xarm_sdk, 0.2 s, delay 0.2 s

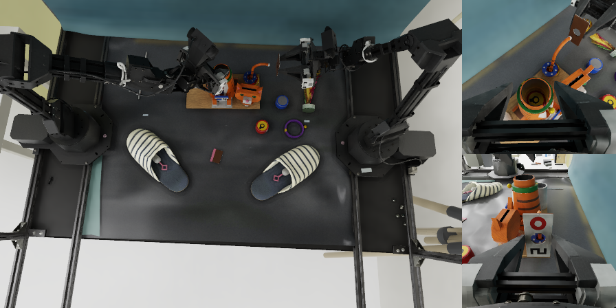R 226 -171 114, -4 99 -15, 100 4 -1, 35. L 179 22 177, 59 -55 -59, -68 -73 0, 56. Camera -269 -23 943, 23 0 -97, 4 -100 1
right.set_servo_cartesian([226.1, -171.2, 114.2, -177.0, -81.4, 89.5])
right.set_gripper_position(458)
left.set_servo_cartesian([178.8, 21.8, 176.9, 179.5, -54.0, -42.4])
left.set_gripper_position(726)

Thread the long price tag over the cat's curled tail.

right.set_servo_cartesian([225.0, -168.1, 115.3, -175.8, -81.9, 88.5])
right.set_gripper_position(296)
left.set_servo_cartesian([178.8, 21.8, 176.9, 179.5, -54.0, -42.3])
left.set_gripper_position(730)
